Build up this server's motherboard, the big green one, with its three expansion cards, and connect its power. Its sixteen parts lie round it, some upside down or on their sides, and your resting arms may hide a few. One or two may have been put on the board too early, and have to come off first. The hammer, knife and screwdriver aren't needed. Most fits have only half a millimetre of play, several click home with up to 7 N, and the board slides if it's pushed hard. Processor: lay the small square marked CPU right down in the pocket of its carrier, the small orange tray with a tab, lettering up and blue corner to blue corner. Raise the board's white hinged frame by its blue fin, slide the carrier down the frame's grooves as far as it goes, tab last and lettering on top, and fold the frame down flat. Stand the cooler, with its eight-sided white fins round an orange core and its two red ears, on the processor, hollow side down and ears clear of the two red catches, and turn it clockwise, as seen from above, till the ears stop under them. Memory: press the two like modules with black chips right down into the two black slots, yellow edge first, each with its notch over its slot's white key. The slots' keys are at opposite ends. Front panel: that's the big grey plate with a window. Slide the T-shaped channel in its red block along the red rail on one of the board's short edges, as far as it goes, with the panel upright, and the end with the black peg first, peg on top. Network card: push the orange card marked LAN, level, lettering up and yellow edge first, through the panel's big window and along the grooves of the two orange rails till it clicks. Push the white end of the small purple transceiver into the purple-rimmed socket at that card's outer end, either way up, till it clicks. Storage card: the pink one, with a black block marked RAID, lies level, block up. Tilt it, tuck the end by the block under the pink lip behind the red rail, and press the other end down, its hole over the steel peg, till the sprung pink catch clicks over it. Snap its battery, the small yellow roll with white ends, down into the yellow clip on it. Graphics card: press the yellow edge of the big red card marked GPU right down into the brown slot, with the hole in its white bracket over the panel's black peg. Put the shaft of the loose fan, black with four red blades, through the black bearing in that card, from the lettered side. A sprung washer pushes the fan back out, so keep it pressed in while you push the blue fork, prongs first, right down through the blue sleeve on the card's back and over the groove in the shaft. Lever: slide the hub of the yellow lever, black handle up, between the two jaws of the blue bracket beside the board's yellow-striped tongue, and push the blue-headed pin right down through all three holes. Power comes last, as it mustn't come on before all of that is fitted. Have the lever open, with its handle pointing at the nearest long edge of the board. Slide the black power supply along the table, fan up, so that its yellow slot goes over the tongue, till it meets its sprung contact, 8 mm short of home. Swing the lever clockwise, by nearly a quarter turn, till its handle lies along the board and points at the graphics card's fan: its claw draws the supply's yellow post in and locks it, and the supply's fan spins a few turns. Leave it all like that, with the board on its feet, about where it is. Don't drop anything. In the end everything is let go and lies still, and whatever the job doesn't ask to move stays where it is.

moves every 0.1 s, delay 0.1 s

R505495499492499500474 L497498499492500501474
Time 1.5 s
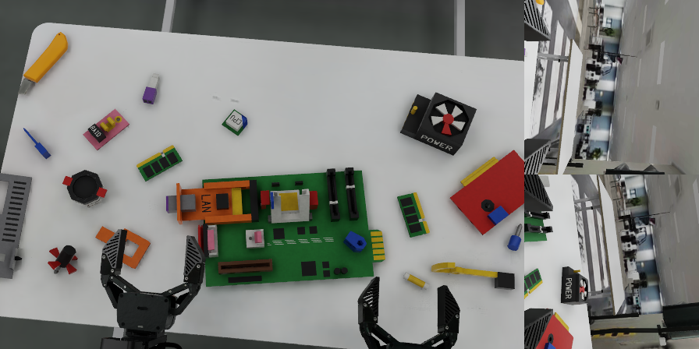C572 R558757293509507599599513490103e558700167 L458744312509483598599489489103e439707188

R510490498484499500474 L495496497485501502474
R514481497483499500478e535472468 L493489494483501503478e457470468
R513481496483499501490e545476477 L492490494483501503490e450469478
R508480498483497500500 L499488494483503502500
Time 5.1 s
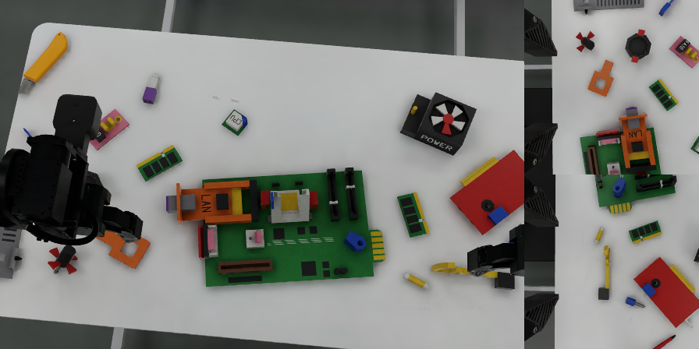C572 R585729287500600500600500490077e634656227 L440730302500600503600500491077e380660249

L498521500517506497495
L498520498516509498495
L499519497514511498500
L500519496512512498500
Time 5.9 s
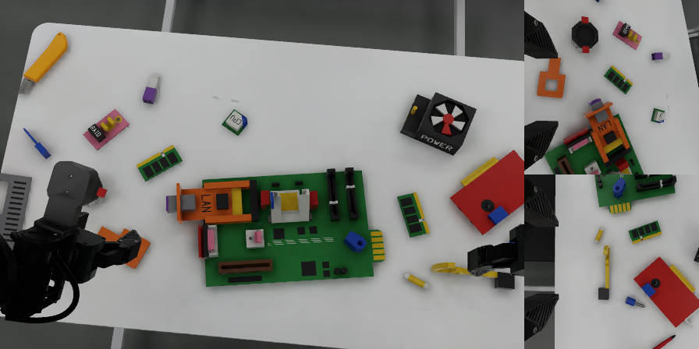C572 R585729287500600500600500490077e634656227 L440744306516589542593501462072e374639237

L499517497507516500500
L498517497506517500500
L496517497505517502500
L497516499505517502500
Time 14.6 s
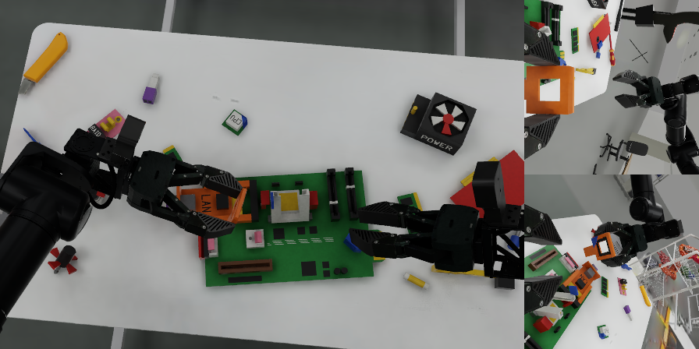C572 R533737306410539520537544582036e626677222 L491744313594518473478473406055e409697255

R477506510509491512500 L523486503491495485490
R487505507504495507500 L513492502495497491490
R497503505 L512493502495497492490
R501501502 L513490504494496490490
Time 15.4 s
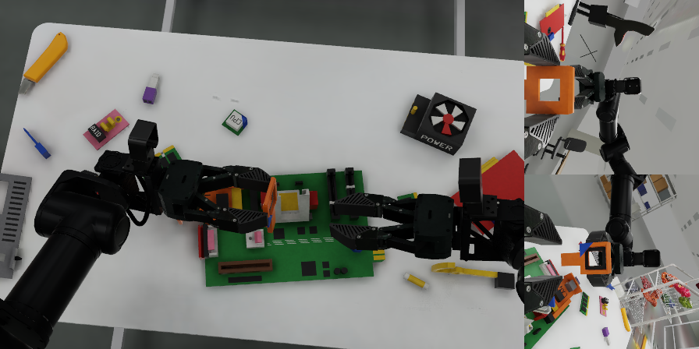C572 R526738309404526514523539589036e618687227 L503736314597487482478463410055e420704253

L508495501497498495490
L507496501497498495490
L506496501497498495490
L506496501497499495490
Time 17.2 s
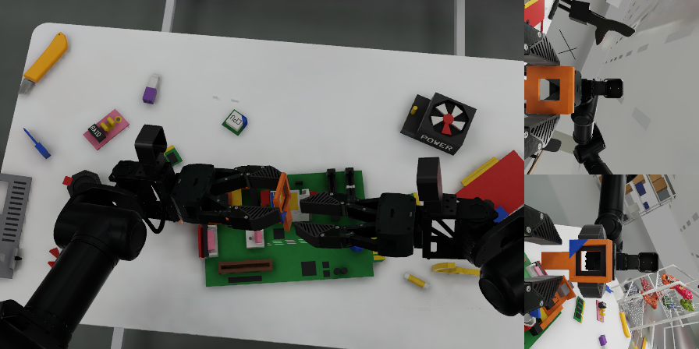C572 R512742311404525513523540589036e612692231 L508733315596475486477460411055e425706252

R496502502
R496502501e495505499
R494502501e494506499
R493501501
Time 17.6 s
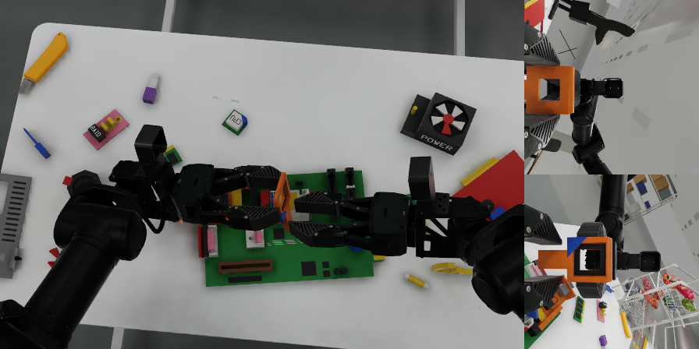C572 R510743311404526514523540589036e610693231 L508733315596475486477460411055e425706252

R495501501
R499502501
R501502500
R500501500500500500475
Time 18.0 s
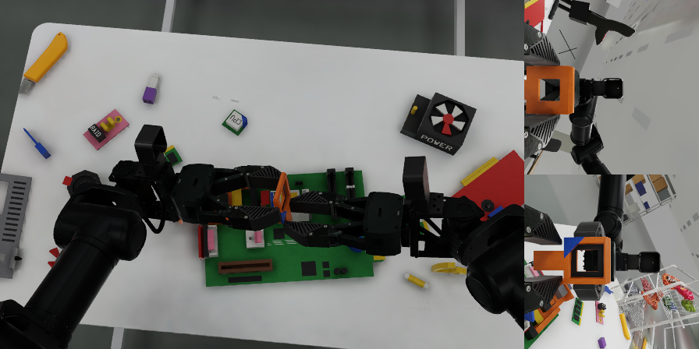C572 R509743311404525513523540589036e609695231 L508733315596475486477460411055e425706252

R500500500501500500475
R500500501501500500481
R500500500500500500489
R500500500500500500489
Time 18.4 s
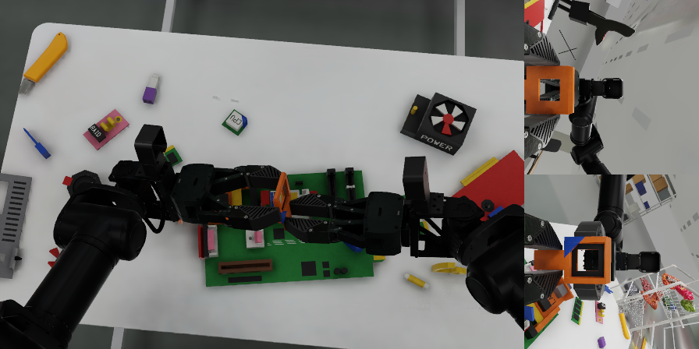C572 R509743311404525514523539589023e609695231 L508733315596475487477460411055e425706252

R500500500500500500489
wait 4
L501500500500500500514
L501500500500500500514
L500500500500500500511
hold
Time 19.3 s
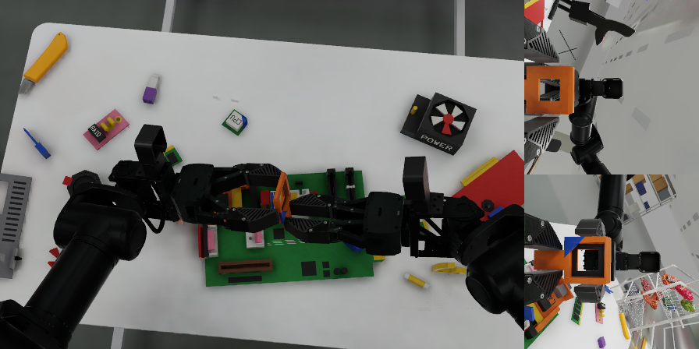C572 R509743311404525514523539589023e609695231 L508733315596475487477460411065e425706252

hold
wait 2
L486504502
L472508504
L475507507
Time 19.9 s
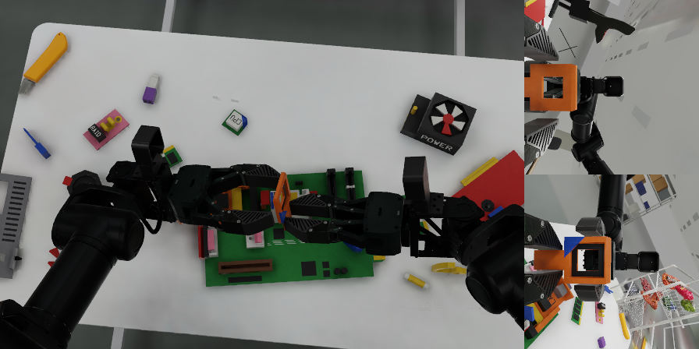C572 R509743311404525514523539589023e609694231 L505734315596474486476460412067e425706253

R502505496501498496490 L474507507
R505511493502496491490 L469507506
R505510493503495490490 L467509508
R506510491504494488490 L480511515499495507500
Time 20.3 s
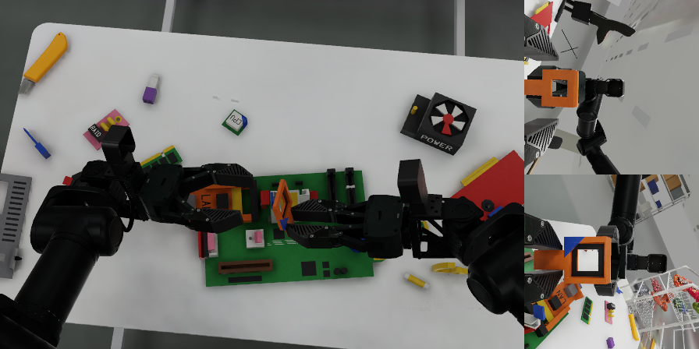C572 R510746309406533511523536590023e610693232 L493738316596475486476460412067e424704255

R507514489504492485490 L493514521499491514500
R507515488504492484490 L496514519500492517477
R506514489504492484490 L497514517499493517477e472489494
R506514488504492484490 L498514517499493516482e475488496
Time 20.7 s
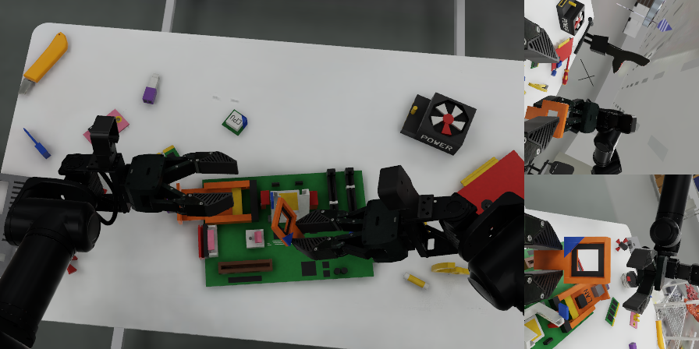C572 R513753305415552503520527594023e613689235 L489744325600494498496455411057e417702254

R506513489505492485490 L498515515499493516493
R507514488504492485490 L499514517499493516500
R507515487504492484490 L498514517498493517500
R507514488504491484490 L498514518499492517500
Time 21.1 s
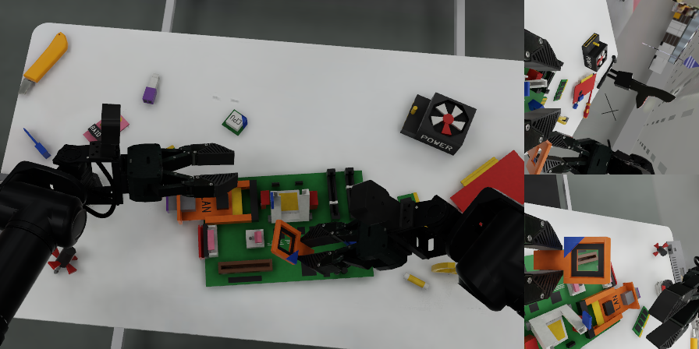C572 R516760300429570498515518597023e613687239 L488751333598518510518455413044e409698253

R506514488504491485490 L498512519500492516500
R505514488504492485490 L499512518499493516500
R504514486504492485490 L499512518499493516500
R504514486504491485490 L499511520499492516500
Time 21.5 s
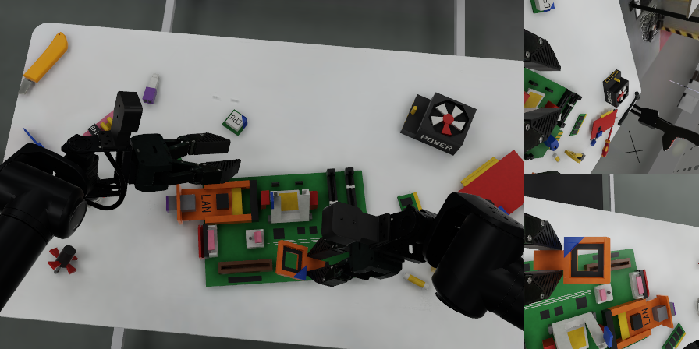C572 R520767295448585496507510599023e612685244 L487757341588541522539460417044e405694254

R505514486503491485490 L499512519499492516500
R505514486503491485490 L499511520499493516500
R505515487504491484490 L500511520499493516500
R505515486504491484490 L501511521500492516500
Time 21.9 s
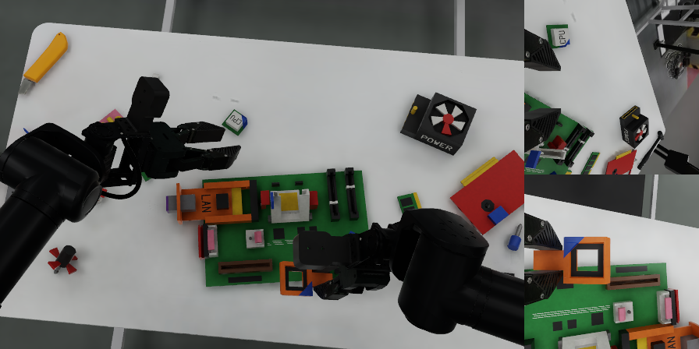C572 R524773290469595496498504600023e607685251 L484764350572562531558470425044e407693258

R505515486503491485490 L501511521500492516500
R506516487503491484490 L501511520499492516500
R507517487504492484490 L500511521499492516500
R505523490503494489490e477508508 L500513522499492516500
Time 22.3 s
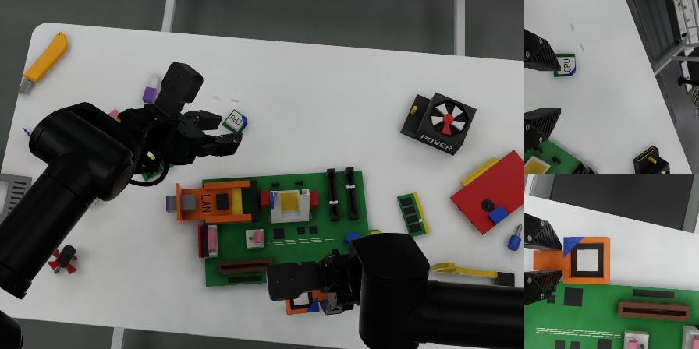C572 R526780285492600498486501599023e598686258 L483770358551577538573485433044e415694265

R504528494501496493490 L500514522498492516500
R503523497500499496490 L505520521499494511500
R500514497 L508524520500497506500
R500507500 L504523512499498504500
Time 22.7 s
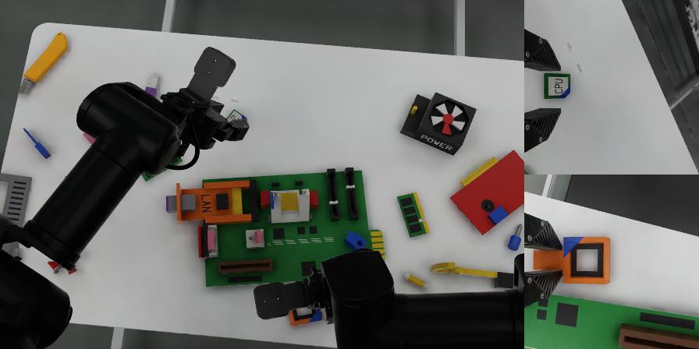C572 R528788283501600500482500598024e592688260 L484777366532586541581498441044e428693273

R500503500 L501510505
R500503499 L500501502
R500503499500500500517
R500503499500500500517
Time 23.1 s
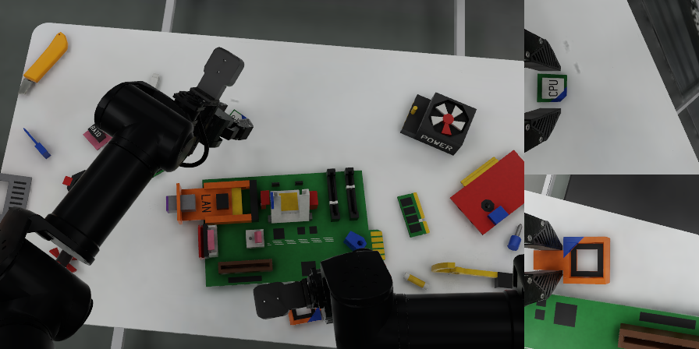C572 R527789283501600500482500598025e591689260 L485781368529587540581499442044e433693275

R500502499500500500513
R499501500500499500505
hold
hold
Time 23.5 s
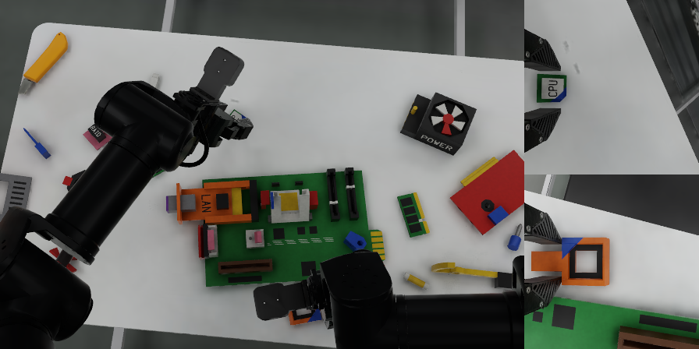C572 R527790283501600500482500598038e591689260 L485781368529587540581500442044e433693275

hold
R500489501
R500481501
R500483501
R501487500
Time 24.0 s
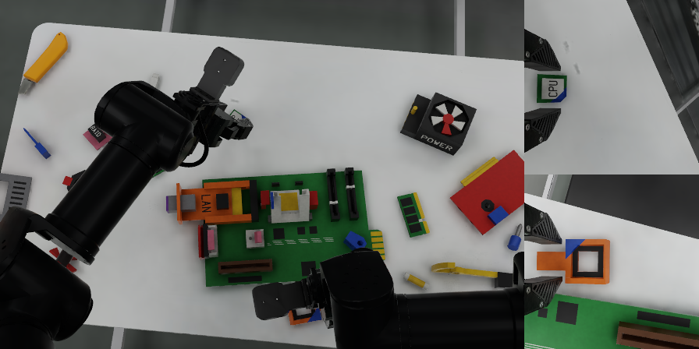C572 R527785283501600500481500598038e592688261 L485781368529587540581500442044e433693275

R501488499
R500488500
R501490500
R501492500
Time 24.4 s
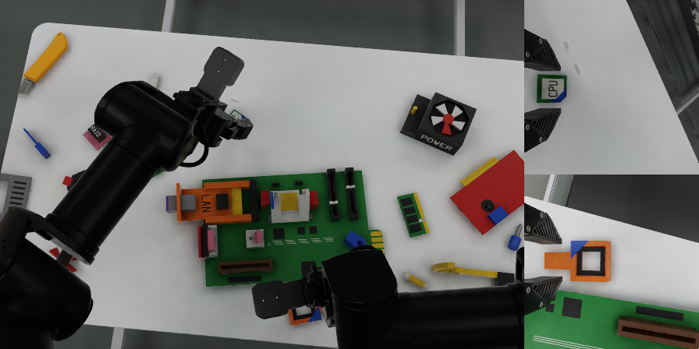C572 R527781283500600500481500598038e593686262 L485781368529587540581500442044e433693275

R501492500
R501492500
R501492500e504499498
R501495499e503501497
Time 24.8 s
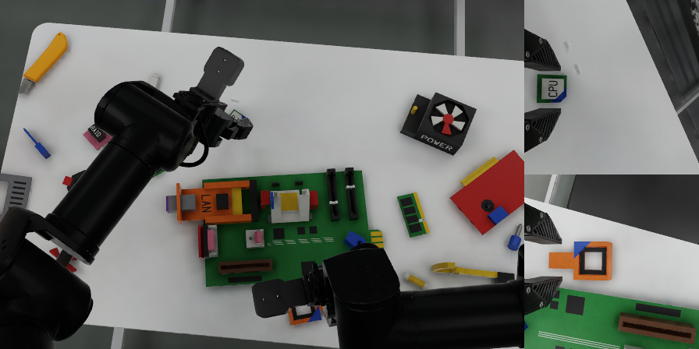C572 R527778283501600500481500598038e593685263 L485781368529587540581500442044e433693275

R501499497
R501500497
hold
hold
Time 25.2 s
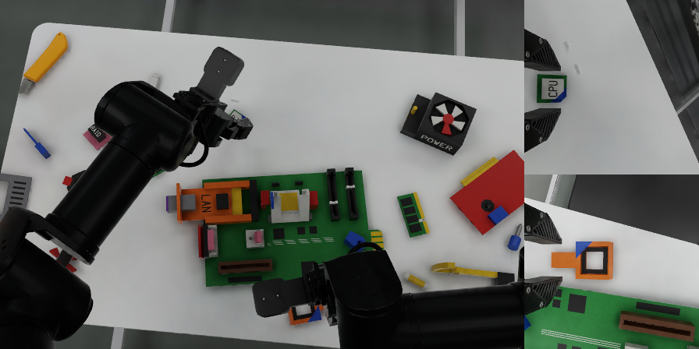C572 R527777283501600500481500598038e594685262 L485781368529587540581500442044e434693276

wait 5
L502510504500501500500
L505519508500502501500
L506517504
L505510503
L502504502
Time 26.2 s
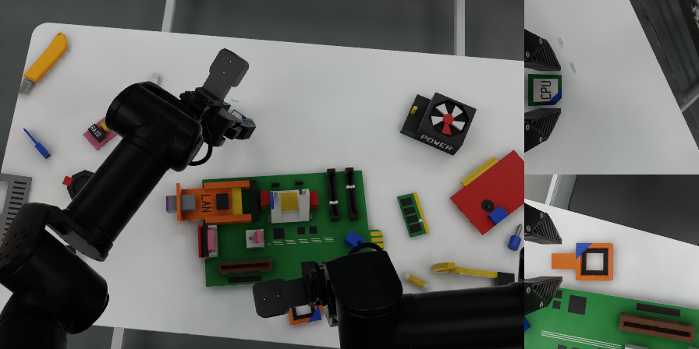C572 R527777283501600500481500598038e594685262 L486787371529587540581501441044e439692278

L502502500
L502500499500500499472
L502500499500500499472
L502500499499501500479
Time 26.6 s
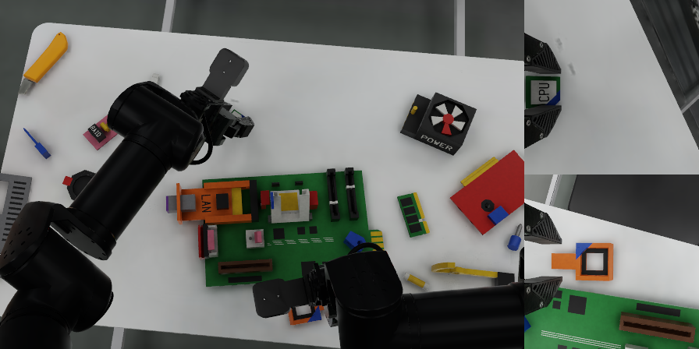C572 R527777283501600500481500598038e594685262 L486787371529587540581501441033e440692278

L502500499499500500490
L501500500500500500490
L502500499500500499490
L501489499
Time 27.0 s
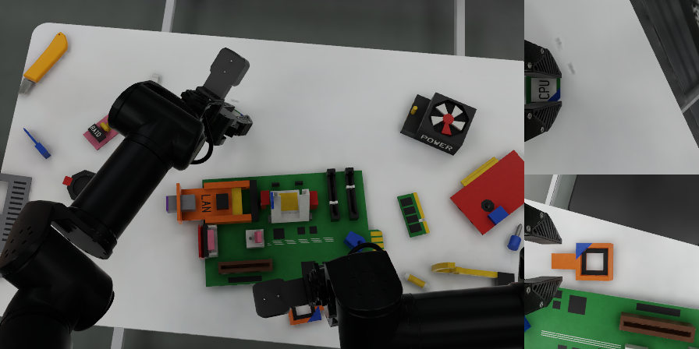C572 R527777283501600500481500598038e594685262 L486787371529587540580501441027e440691278

L500477500
L500465503
L501460503
L501473504
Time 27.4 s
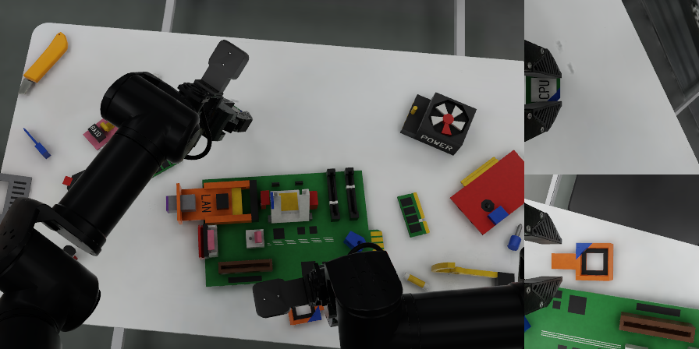C572 R527777283501600500481500598038e594685262 L486778370529587539581500441027e436691278

L501488504
hold
hold
hold
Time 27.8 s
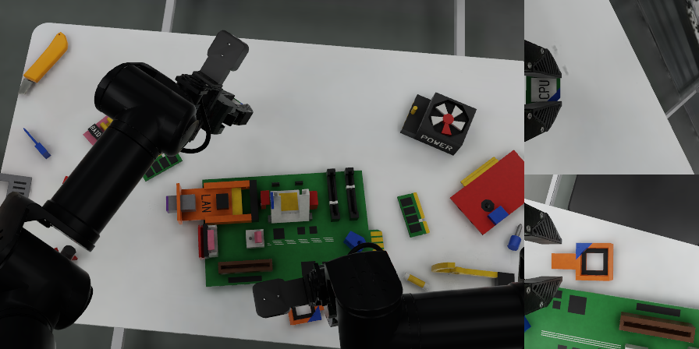C572 R527777283501600500481500598038e594684262 L487774371529587540580500441027e433690278

R512493505 L504492488500505499490
R524486509 L509485475500510498490
R525484512 L510485474500511498490
R523483511 L511491471500510499490
R523483511 L512493467500509499490
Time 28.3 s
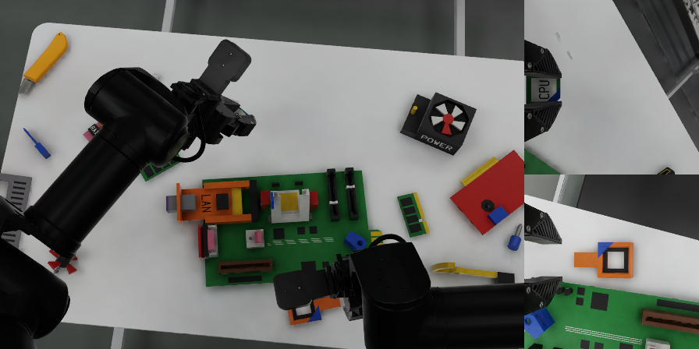C572 R536772285501600500482501598038e601679261 L489768363536586536573498432027e426691275

R525482513 L513495464499508499490
R525482512 L512496465499507499490
R526482512 L513497465500507499490
R525483512 L512497466500507498490
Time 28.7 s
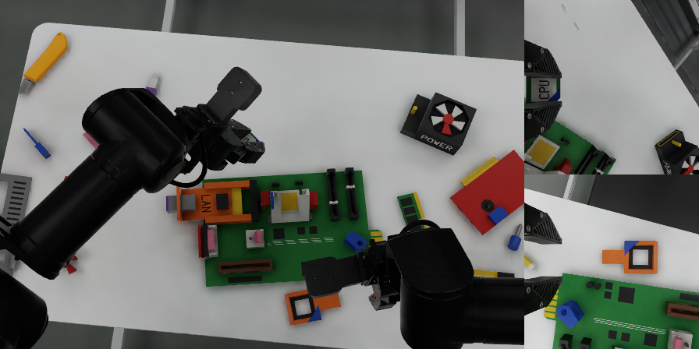C572 R546766289501600499481501598038e610672259 L494766349541586531565496424027e420693270

R525483512 L513498465500507498490
R525482512 L512499465500506499490
R526482512 L513500464499506499490
R515489508 L512500464499506499490
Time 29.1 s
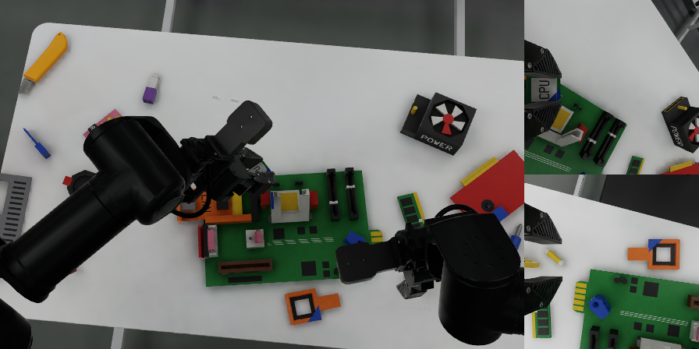C572 R556760293501600499481501598038e618665255 L499765335545585527558495419027e415695265

R505496504 L512501465500506499490
R498499501 L513503462499507498490
L514506459498507499490
L513507458498507499490
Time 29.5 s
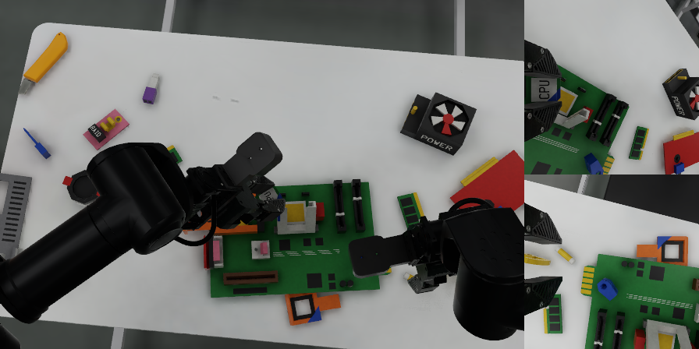C572 R559758294501600500482500598038e620663253 L504764323549584525551495414027e412696260

L513507457498507499490
L511509457498507500490
L512511457498507500490
L511512456497508500490
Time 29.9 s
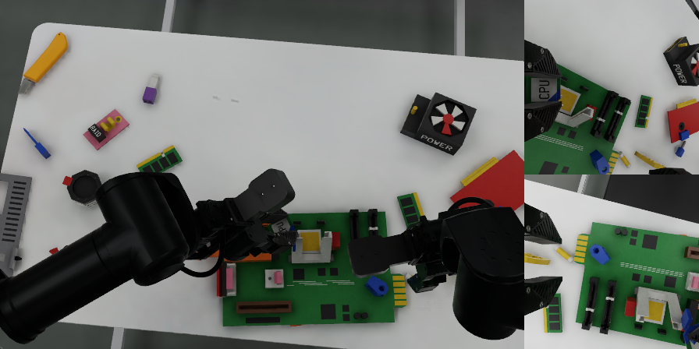C572 R559758294501600500482500598038e620663253 L509765310552583521544495410027e410697256

L510514455497508500490
L512510462499508498490
L513509464499508498490
L511513465499509499490
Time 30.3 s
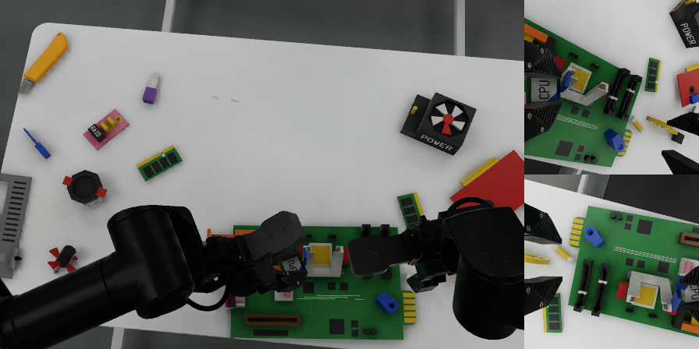C572 R558758294501600500481500598038e620663253 L513769294555583513534492406027e409698252

L510514471499509498490
L507514476499508499490
L504513483500506500490
L502507490500504500490
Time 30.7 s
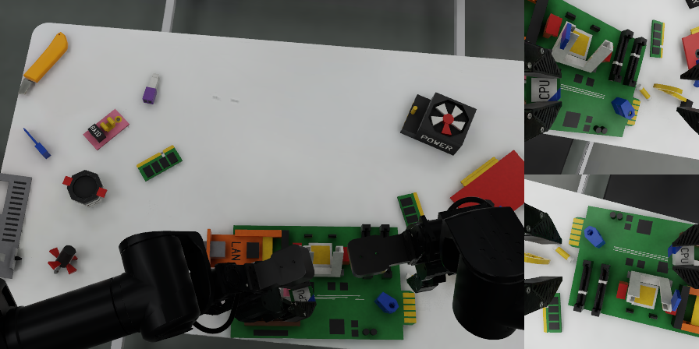C572 R558758294501600500481500598038e620663253 L517774283558581505523490403027e408698251

L500509495
L500511500
L500512498500501500490
L501509497
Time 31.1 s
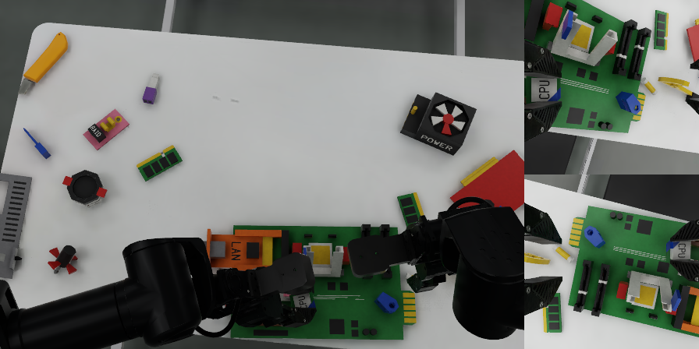C572 R558758294501600500481500598038e620663253 L518778282558581504520491403027e409699251

L500509497
L500509498
L501509497499501500490
L499509498
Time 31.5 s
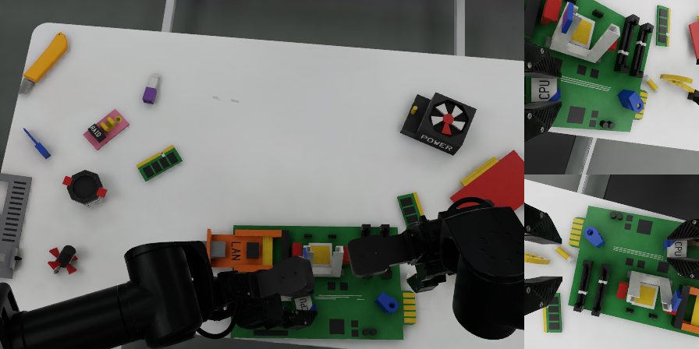C572 R558758294501600500481500598038e620663253 L518780281559581503519490402027e409699250

L497508499
L496508498
L495508498
L495508497
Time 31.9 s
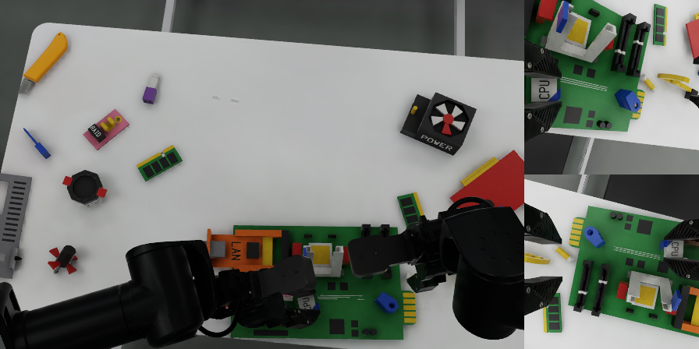C572 R558758294501600500481500598038e620663253 L519780281560580503519490402027e409699251

L495507497
L495507497
L495508497
L495508497
R505496500500508500500 L495507497
R510492500500515500500 L495507497
R511490501501518501500 L495508497
R512490500500518501500 L495508497
R512490500500518500500 L495507497
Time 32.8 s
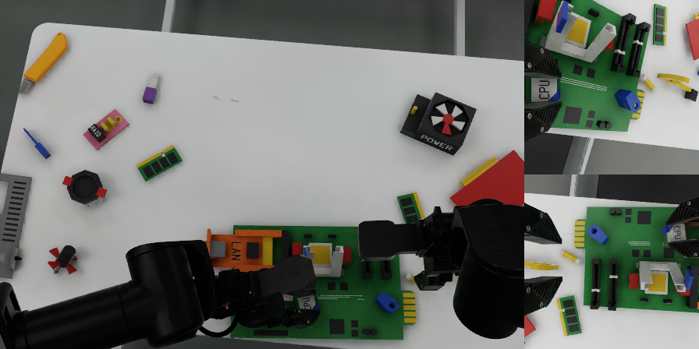C572 R562754294501600500502500600038e620664252 L519780281560580503519490402027e409699251

R511489501501518500500 L495507497
R510490500501518501500 L495507497
R511491501500517503500 L495508497
R506495500500511500500 L495508497
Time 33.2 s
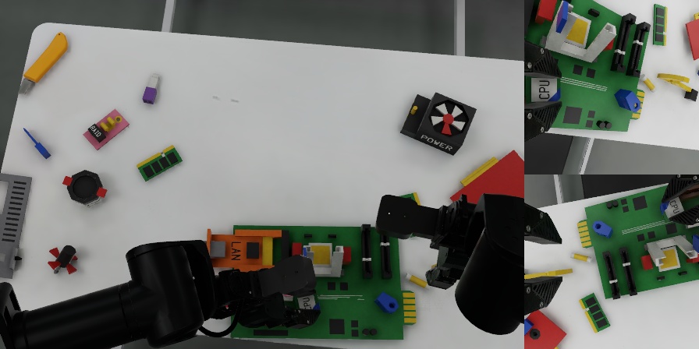C572 R567750295499600500527500596038e621666250 L519780281560580503519490402027e409699251

R509494501501513498500e501461521 L495507497
R512488504502517497500e501455524 L495507497
R517482506502523497500e502459517 L495507497
R518477506502527498500e504467510 L495508497
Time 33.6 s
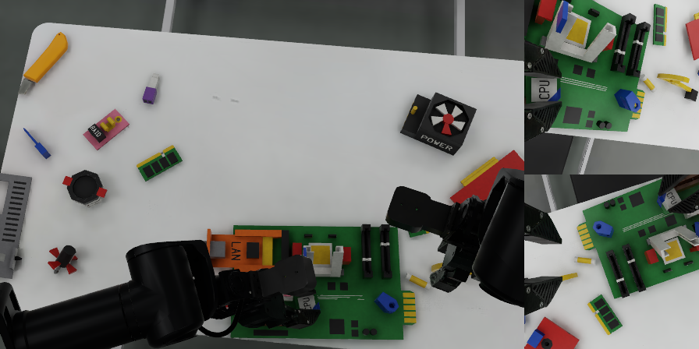C572 R570751293499600498539502592038e622661251 L519780281560580503519490402027e409699251

R519474506502530499500e505474503 L495508497
R520473507502531499500e508477498 L495507497
R520474507501531499500e509477494 L495507497
R521477507501529499500e510478492 L495507497
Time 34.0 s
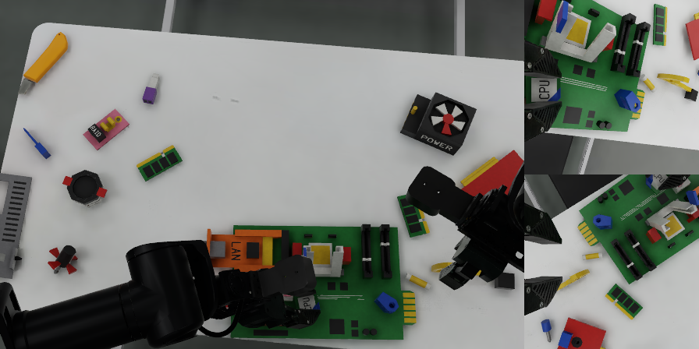C572 R574745293499600499562501578038e623654252 L519780281560580503519490402027e409699251

R523483506501526499500 L495507497
R522489505501521498500 L495507497
R517491501500518499500 L495507497
R516490501500518499500 L495508497
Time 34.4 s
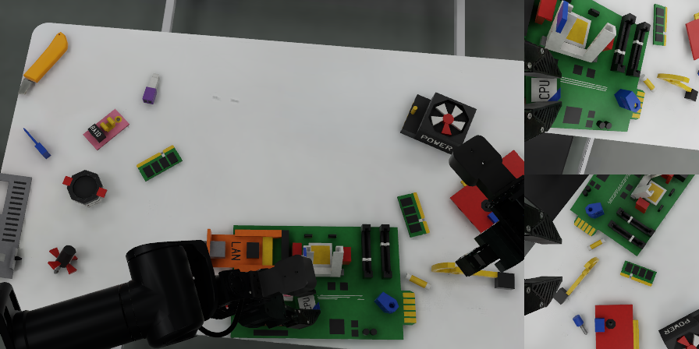C572 R580739295499600500585501553038e627647248 L519780281560580503519490402027e409699251

R516490501500519499500 L495507497
R516491501500518499500 L495507497
R516491500500518499500 L495507497
R516491500500518500500 L495507497
